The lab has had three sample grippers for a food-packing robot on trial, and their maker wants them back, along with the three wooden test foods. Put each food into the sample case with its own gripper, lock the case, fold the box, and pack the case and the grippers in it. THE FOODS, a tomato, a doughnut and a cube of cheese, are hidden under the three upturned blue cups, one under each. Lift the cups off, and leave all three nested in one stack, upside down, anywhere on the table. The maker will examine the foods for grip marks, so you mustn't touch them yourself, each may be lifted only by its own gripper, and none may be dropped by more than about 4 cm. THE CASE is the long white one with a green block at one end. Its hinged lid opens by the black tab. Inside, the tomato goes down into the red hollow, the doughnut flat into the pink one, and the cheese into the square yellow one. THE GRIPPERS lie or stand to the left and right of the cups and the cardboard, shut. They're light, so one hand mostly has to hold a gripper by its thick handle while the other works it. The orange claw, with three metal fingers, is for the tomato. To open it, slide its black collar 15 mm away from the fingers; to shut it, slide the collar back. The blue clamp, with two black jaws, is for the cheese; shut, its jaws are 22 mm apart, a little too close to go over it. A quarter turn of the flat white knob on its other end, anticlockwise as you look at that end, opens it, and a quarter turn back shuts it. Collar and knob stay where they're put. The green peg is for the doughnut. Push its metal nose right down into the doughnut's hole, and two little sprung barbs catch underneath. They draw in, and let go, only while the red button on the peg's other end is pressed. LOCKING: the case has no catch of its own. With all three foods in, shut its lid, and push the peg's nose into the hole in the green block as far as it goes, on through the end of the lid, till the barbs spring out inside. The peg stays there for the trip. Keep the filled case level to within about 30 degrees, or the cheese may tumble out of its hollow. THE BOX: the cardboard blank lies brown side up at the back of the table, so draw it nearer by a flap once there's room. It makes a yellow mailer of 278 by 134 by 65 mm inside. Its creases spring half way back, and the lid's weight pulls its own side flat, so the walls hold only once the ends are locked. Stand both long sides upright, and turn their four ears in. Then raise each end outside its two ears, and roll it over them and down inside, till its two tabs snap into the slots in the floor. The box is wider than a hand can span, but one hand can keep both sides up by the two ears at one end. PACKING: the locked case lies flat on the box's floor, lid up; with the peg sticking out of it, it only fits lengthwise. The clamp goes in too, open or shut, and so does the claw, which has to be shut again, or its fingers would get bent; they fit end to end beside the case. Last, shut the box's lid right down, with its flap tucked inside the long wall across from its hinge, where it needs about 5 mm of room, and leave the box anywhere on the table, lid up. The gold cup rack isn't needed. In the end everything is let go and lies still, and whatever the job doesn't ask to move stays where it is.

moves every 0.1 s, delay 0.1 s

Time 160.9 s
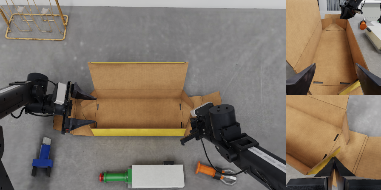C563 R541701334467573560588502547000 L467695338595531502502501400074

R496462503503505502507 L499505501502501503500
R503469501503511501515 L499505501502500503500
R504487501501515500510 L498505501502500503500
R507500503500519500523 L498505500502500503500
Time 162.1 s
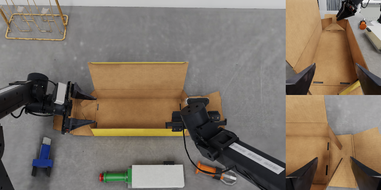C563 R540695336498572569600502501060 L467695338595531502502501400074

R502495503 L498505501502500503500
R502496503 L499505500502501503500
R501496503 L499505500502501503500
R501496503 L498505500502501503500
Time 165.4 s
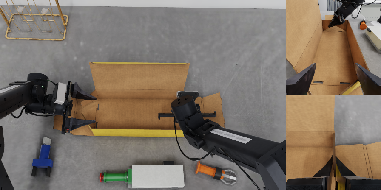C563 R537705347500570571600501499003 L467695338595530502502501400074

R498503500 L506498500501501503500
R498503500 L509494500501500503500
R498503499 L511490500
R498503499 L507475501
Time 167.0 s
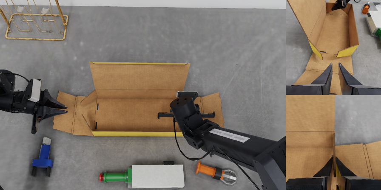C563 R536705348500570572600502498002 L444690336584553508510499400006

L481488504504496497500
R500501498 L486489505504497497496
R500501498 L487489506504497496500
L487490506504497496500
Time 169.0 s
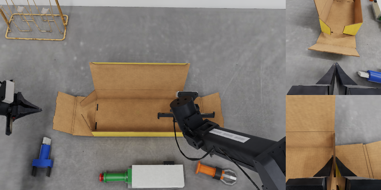C563 R536705348500570572600502498002 L426691337580558514516502401000

L501498501
hold
hold
hold
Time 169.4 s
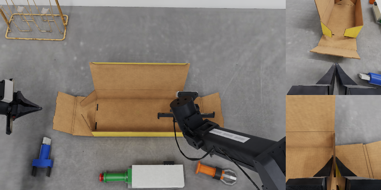C563 R536705348500570572600502498002 L426690337581557515517503401000

L499515500
L499530500
L499529499
L500529500
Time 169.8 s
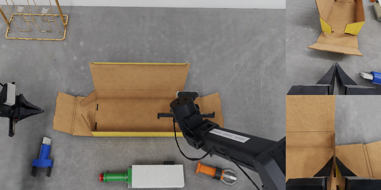C563 R536705348500570572600502498002 L426696337581556515517502402000

L500532500
L503533500
L505528501
L518517502500499501500
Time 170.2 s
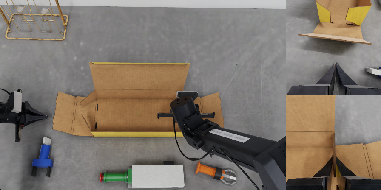C563 R536705348500570572600502498002 L426707337581556516517503402000

L530509501
L536498502498494500500
L535493504496490500500
L532489505493485501500
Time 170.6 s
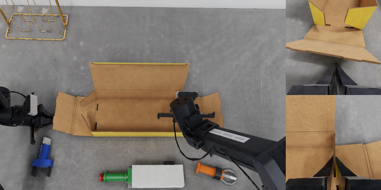C563 R536705348500570572600502498002 L437709336580557517520501402000

L529487505491481501500
L525487504489479502500
L521488505489479502500
L519488505489479502500
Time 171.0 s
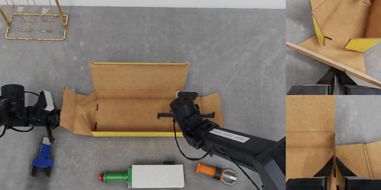C563 R536705348500570572600502498002 L448705336575561526540490409000

L518489505489479502500
L518489504490479501500
L517489504490479500500
L515490504490479500500
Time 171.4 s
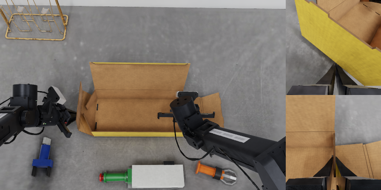C563 R536705348500570572600502498002 L454701336566567533558481421000

L515491505491479501500
L514492505491479501500
L513492506491479501500
L509489506493481501500
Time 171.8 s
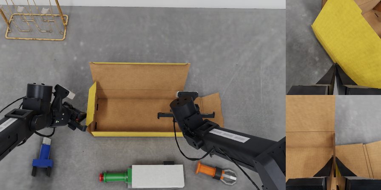C563 R536705348500570572600502498002 L460699336554575538578472444000

L506486506494483501500
L504484506496485500500
L503485506496486500500
L502485506496486500500
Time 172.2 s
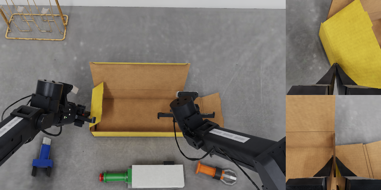C563 R536705348500570572600502498002 L461696336545580539588468464000

L503484506496486501500
L508485505495485504500
L512487505495484507500
L514489504495483509500
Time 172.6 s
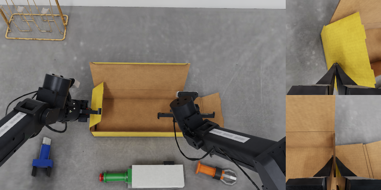C563 R536705348500570572600502498002 L464692336536585539593469481000

L513490504494483510500
L508494504498488510516
L502500504500493511516
L498502504502497513528
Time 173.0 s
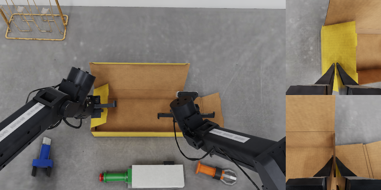C563 R536705348500570572600502498002 L468689336519591537598480498008

L499502505503498513518
L497504505503499508524
L495507505503499504516
L495509505503499501523
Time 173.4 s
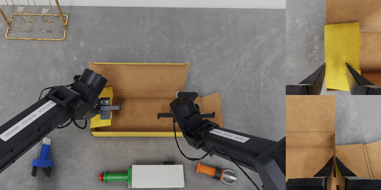C563 R536705348500570572600502499002 L468691336508593536600492498040

L494510506503499501516
L498515506503499501500
L502518506503500501495
L502514506503499501494
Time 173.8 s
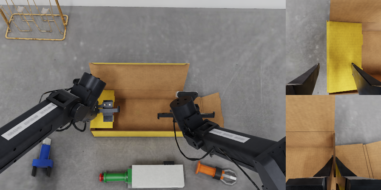C563 R536705348500570572600502499002 L466696336508593536600492499058

L500511507504499501483
L499511506504499501486
L498511506503499501492
L497509505503499505483
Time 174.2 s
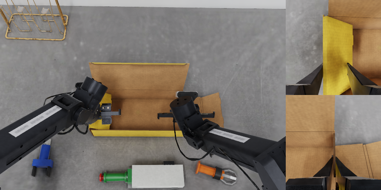C563 R536705348500570572600502499002 L467701336508593536600492499042

L496507505503499507484
L496507505503500508490
L499504504502500506500
L498502504502500504486
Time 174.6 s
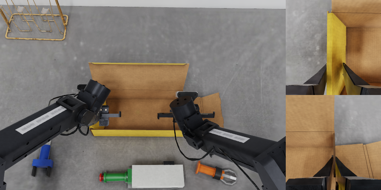C563 R536705348500570572600502498003 L465704336502593537600498499026

L497500504503499502486
L497500504503500500479
L498500504503500500485
L500500504502501500489
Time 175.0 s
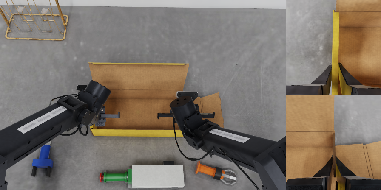C563 R536705348500570572600502498003 L463705336498593537600502500009

L501500504502500500492
L501500504502500500492
L501500504502501500492
L501500504
L501500504
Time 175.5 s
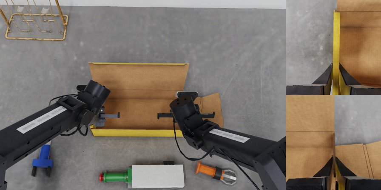C563 R536705348500570572600502498003 L463705337498593537600502500008

L501500504
L501500503
L501500502
hold
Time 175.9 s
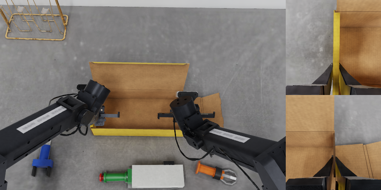C563 R536705348500570572600502498003 L463705337498593538600502499008

hold
R499500500500499500517
R500500500500500500517
R501498502501500499513
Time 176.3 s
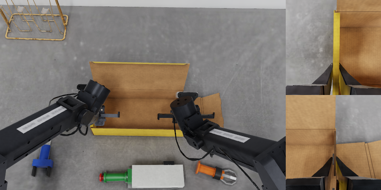C563 R536707346498572570600503499011 L463705337498592538600502499008

R504494506503502498500
R503494505503502498500
R503494505503502498500
R502495505503501499500
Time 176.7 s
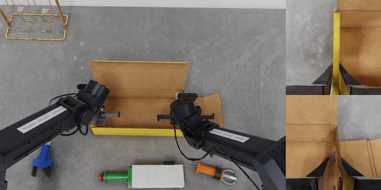C563 R536707346498572569600503499018 L463705338499592539600502499008

R503476496
R504456487
R508453484502495500500
R512464484501490500500
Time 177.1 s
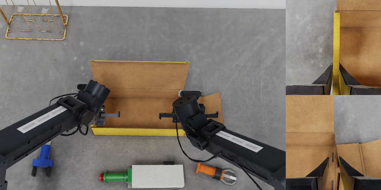C563 R537697344498570571600503500018 L464705338499592539600502499008

R515482488500484500500
R515490493501480500500
R513495496501478501494
R511492498503477501494
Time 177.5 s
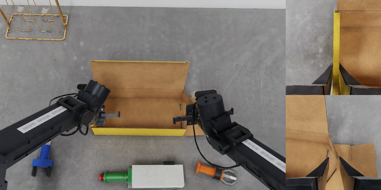C563 R544690341485570570599504517017 L464705338499592539600502499008

R511491498504476502493
R511491497504476502500
R510492497504476502500
R510493495503476501500
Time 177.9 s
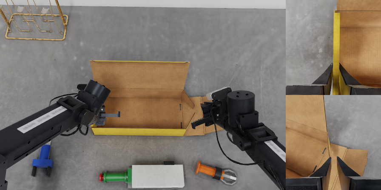C563 R550688340466567566591505541010 L464705338499592539600502499008

R510492496504476502500
R511492495503476502500
R511493495503476502500
R511494494503476502500
